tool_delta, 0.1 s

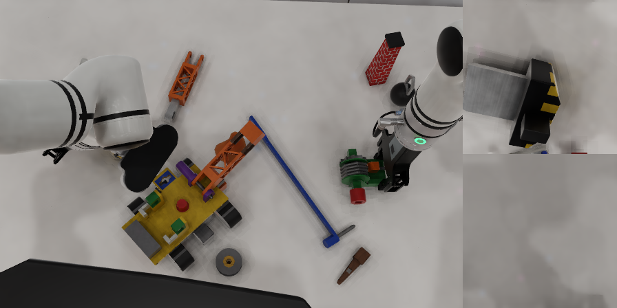R 239 724 267, 0 100 -1, 2 -1 -100, 41. L -267 707 314, -48 83 28, -52 -1 -85, 13. Camera 756, 0 93 38, 100 0 0

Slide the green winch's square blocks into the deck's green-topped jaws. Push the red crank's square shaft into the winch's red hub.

R456504468501500487489 L491498473508516520487
